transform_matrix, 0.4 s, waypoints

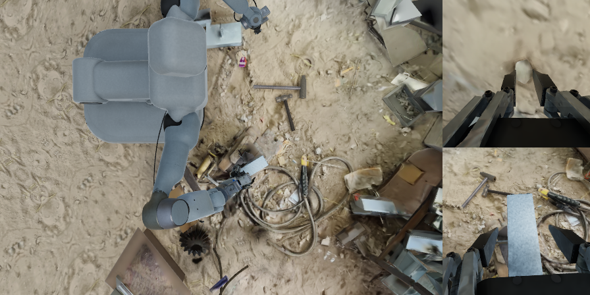R 267 -419 383, 56 32 -77, 50 -87 0, 75. L 330 328 15, 11 8 -99, 56 -83 0, 23. Camera 162 -244 2022, -2 -4 -100, 100 -2 -2
right matrix: 0.664 0.498 0.558 0.267 0.382 -0.867 0.320 -0.419 0.643 0.001 -0.766 0.383; gripper: 0.075
left matrix: 0.819 0.563 0.110 0.330 0.558 -0.826 0.078 0.328 0.135 -0.003 -0.991 0.015; gripper: 0.023

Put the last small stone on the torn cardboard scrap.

right gripper: 0.076
left matrix: 0.751 0.647 0.131 0.352 0.645 -0.761 0.066 0.298 0.143 0.034 -0.989 0.063; gripper: 0.007
